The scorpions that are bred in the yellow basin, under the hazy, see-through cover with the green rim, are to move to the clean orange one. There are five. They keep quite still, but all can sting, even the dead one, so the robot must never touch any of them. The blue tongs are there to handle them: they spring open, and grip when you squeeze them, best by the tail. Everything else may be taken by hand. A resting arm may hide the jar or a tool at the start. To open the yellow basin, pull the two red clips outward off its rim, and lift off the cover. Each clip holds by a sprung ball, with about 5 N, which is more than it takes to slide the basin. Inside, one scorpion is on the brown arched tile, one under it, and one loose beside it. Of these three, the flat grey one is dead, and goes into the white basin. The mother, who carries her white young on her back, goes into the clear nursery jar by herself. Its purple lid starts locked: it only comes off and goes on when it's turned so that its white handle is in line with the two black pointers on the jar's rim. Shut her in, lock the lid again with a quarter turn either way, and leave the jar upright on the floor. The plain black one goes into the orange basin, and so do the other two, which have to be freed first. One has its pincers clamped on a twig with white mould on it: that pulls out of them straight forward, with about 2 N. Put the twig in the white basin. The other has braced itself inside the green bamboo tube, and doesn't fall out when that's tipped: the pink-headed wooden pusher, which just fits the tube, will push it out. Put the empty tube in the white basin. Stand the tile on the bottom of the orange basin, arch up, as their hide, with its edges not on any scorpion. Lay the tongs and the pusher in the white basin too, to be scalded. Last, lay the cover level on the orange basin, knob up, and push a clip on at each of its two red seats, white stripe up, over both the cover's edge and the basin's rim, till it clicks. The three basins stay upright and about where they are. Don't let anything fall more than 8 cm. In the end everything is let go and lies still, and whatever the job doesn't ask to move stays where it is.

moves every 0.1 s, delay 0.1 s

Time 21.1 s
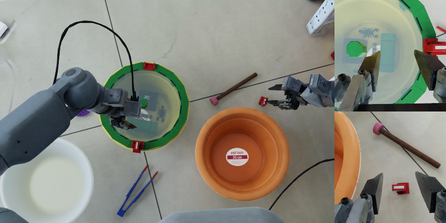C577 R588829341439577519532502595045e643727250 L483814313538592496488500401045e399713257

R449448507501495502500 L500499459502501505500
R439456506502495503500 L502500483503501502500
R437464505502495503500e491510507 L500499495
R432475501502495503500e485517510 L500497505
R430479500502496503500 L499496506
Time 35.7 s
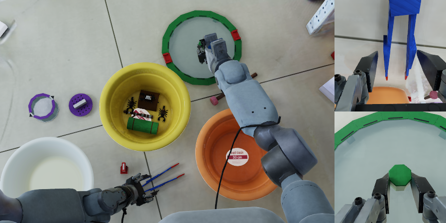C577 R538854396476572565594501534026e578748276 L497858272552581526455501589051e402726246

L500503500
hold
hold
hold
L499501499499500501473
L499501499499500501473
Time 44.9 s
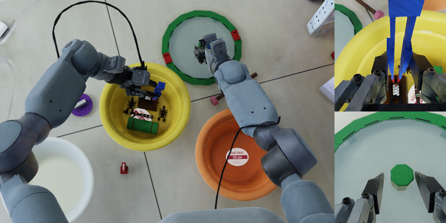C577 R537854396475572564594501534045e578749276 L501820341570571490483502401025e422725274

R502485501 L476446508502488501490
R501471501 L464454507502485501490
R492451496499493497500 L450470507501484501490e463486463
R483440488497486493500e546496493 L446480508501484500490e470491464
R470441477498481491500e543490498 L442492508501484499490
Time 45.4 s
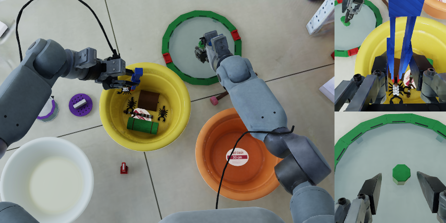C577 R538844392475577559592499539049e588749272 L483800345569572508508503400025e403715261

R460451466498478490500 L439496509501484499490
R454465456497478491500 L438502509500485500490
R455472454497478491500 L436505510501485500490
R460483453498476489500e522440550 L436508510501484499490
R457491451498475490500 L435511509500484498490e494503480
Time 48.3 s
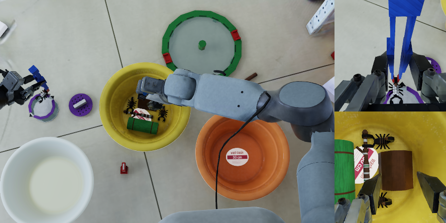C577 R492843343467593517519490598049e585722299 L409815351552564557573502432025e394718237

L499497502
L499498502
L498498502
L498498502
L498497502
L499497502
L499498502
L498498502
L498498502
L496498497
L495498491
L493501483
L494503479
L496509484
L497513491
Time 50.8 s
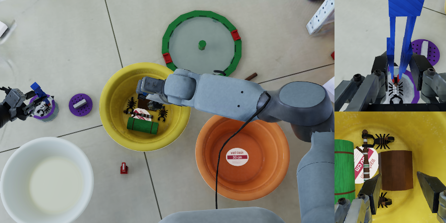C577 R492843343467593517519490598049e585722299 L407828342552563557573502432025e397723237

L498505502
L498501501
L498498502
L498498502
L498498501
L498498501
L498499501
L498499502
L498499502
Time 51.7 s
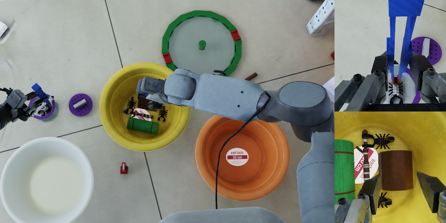C577 R492843343467593517519490598049e585722299 L407831342552563557573502432025e399725239

L499498502
L500498502
L500498501
L499498501
L499499501
L498499501
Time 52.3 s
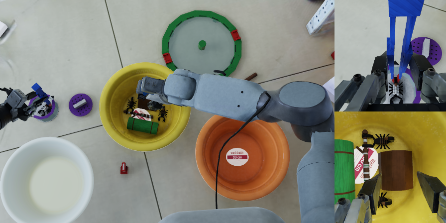C577 R492843343467593517519490598049e585722299 L407831342552563558573502432025e399725239

L498499501
L498499501
L498499501
L498499501
L498499501
L498499501
L498499501
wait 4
L500500500500500500509
hold
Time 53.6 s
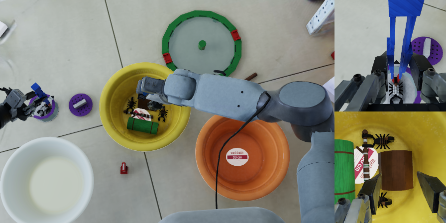C577 R492843343467593517519490598049e585722299 L407831342552563558573502432025e399725239

hold
hold
L500500500500500500509
hold
hold
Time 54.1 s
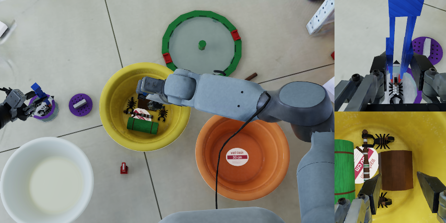C577 R492843343467593517519490598049e585722299 L407831342552563558573502432027e399725239

hold
hold
hold
R498511502500500501527 L500500500500500500509
R496522505500500501527
R496531503500500499519
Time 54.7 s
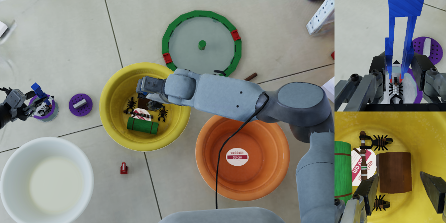C577 R492845344466592517519489598064e584723299 L407831342552563558573502432029e399725239

R497532503
R498526502
R501519502
R500509502
R500503500
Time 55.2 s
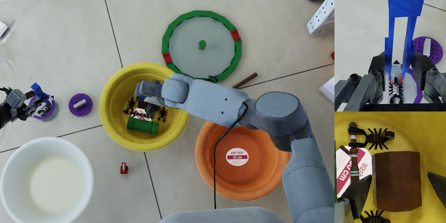C577 R490857345466593517520489597075e574729295 L407831342552563558573502432029e399725239

hold
R498500498
R498500498
R498500498
R498500498
R498500498
R499500499
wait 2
R499500500500500500469
R499500500500500500469
R500500500500500500478
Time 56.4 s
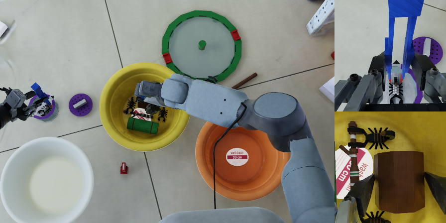C577 R490857345466593517519489597066e574729295 L407831342552563558573502432029e399725239

R501500500500500500480
R501500500500500500480
R501500500500500500480
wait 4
R500490500 L501485500
R500481500 L501470500
R499460502500503501490 L509453501499498500500
R498444500499505501490 L520446501497496500500
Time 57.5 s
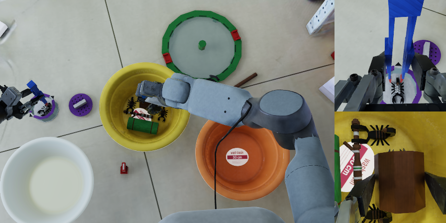C577 R492853344468593517520489597065e579727297 L405823343550564558575502434029e395719235

R506439492499509501490 L546453502497494500500
R514441483500512501490 L565465503497492500500
R526453472499512501490 L580477500496493499500
R534461470500511500490e542464503 L577479502496492499500e500503492
R544474466499512499490e546477492 L574483503497492499500e505515497
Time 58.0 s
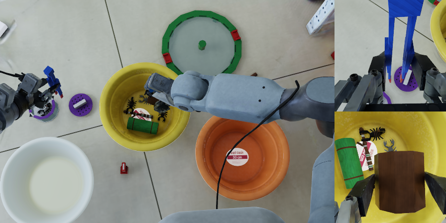C577 R503828339473594522541491591065e600715299 L426805346537570561585501448029e387706225

R545480465499513500490 L575485504498492499500
R546487464500513501490 L574492504497492499500
R545491463500513501490e542491477 L574496506497492499500
R547497463499513501490e537487478 L569506508498491500500
R549500466500512500490 L566515508498490500500
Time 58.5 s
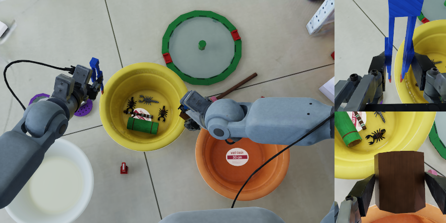C577 R530822323480594528563490577065e623709290 L459802350524574563593500465029e394720229

R551506467500513500490 L552535504498491499500
R550510465499513501490 L539550503498492499500
R550516468500513500490 L514554499497493501500e526523511
R550520470501513500490 L507546497498496501500e516513509
R546529470501513500490 L498525500
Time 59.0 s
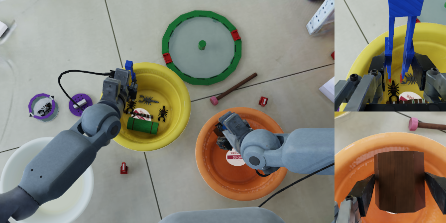C577 R557826309487593533580489560065e640706275 L479821353515575564598499478029e411740237

R545536473500514500490 L501509499
R535548481500513500490
R527556488501512500490
R513549494501506500490 Le497495506
R508539498e489525495 Le496494506
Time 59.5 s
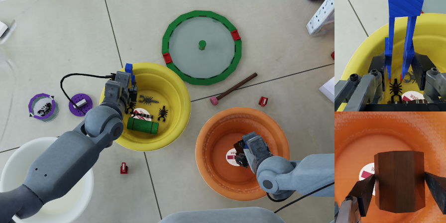C577 R573847299493593537591490541065e643713267 L478825353514575564598499479029e412741238

R503525503e492518495
R502517502
R500507503
R499502504
R499500504
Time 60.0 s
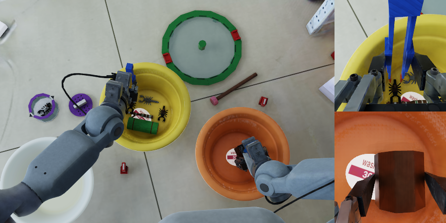C577 R575857298494593537591489540065e639720266 L479825353514575564598499479029e411740239

R499500503
R499500503
R499500503
R499499502
R498499502
R498499502
R499499502
R498500502
R498500502
R498499502
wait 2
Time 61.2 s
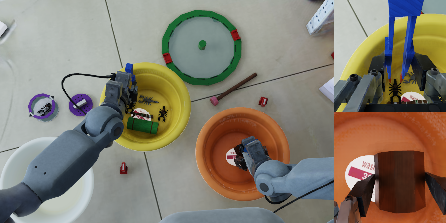C577 R575857299494593537591490540065e639720266 L479825353514575564598499479029e411740239

hold
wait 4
L500511500
L499522500499501500500
L499525498
L498519500
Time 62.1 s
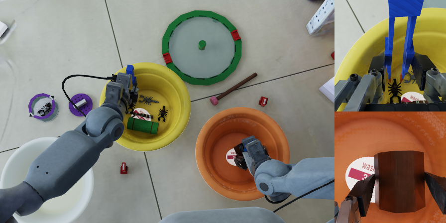C577 R574857299494593537591490540065e639720266 L479830353515576564598499479029e412741240

L500510500
L500505499
hold
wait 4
L501500500500500500490
L500500500
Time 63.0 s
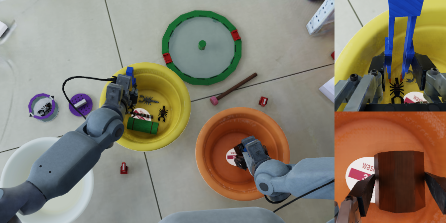C577 R574857299494593537591490540065e639720266 L478833353515576563598499478029e414742240

L500500500500500500484
L500500500500500500486
L499500500500500500488
L499500500500500500488
L499500500500500500488
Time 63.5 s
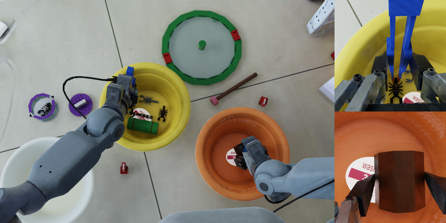C577 R574857299494593537591490540065e639720266 L479833353515576563598499478025e414742240

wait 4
R501500500500501500514 L500493500
R501500500500501500513 L500486499
R500501500500500500511 L504477501501501499490
L506473502
R500487499 L508483506501502499490
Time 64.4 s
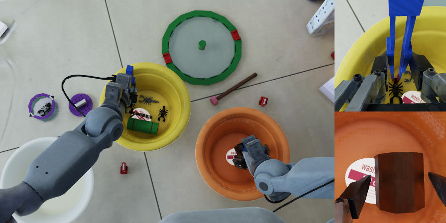C577 R574857300494593537591489540077e640719266 L479828352515576564598499478025e412740240

R501473499 L511494512502503499490
R488456503499493502500 L506500509
R474446506499485504500 L503500503
R457450514500481506500e511478500 L501499502
R447461516500480507500e501489506 L502498502
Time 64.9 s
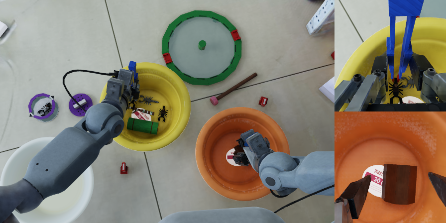C577 R571842301489593536587491549077e645711265 L481825355517575564597499475025e412740241

R441469522501480507500 L502498501e498495506
R441473526501481506500 L502498501e497495507
R440479527502482506500 L500498502
R442483530503483505500 L500498502
R443490530503483505500 L501498501
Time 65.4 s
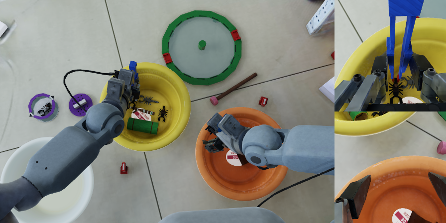C577 R538826311466590527562500579077e638709276 L481825355517575564597499475025e411739243

R443493532504483506500
R445503533505484505500
R446510533505485505500
R452526528504486505500
R459539528505487504500
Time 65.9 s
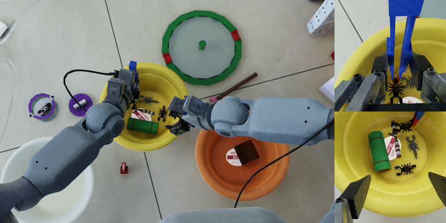C577 R506825324447583520535500594077e619713291 L481825355517575564597499475025e411739243

R475545519503491502500 Le498496505
R488544511502495501500e471528498 Le498495505
R500528506e487518495
R503512501
R502501502
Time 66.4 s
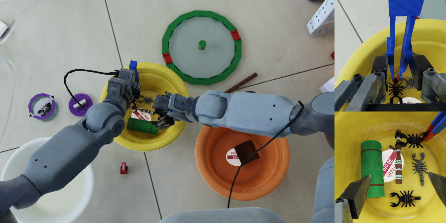C577 R495841330442580517523496597077e604722294 L482825355518575564597499475025e411738244

hold
hold
R501501500500500500460
R501501500500500500460
R499505500500501500461
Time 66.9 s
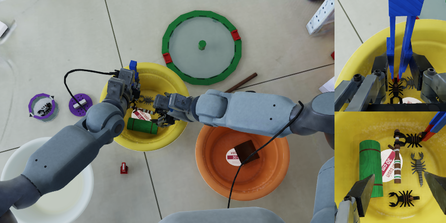C577 R495841331442579517523496597057e603723294 L481825355518575564597499475025e411738244

R496510501500502499480
R492519501500503499491
R491525502500504500500
R495524502
R498520502
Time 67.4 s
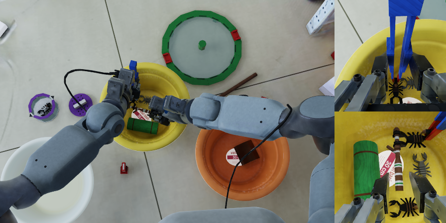C577 R492847332442579519526496596028e599727293 L481825355517575564597499475025e411738244

R499511502
R500506499
R501502498
R500502497
R500502498
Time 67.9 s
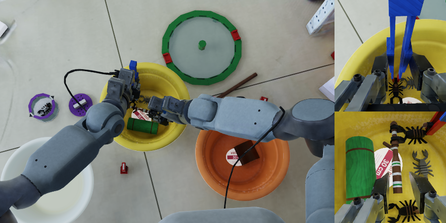C577 R491851333443580520528496596028e595730292 L481825355517575564597499475025e411738244

R500501497
R500501497
R500501498
R500501498
R500502498
R500501497
R500501497
R500501497
R500501498
R500501498
R501502498
R501502498
R500501498
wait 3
R501501498
hold
R500501499499500500472
R500501499499500500472
R501501500500500499482
R501501500500500499489
R500500500500500500489
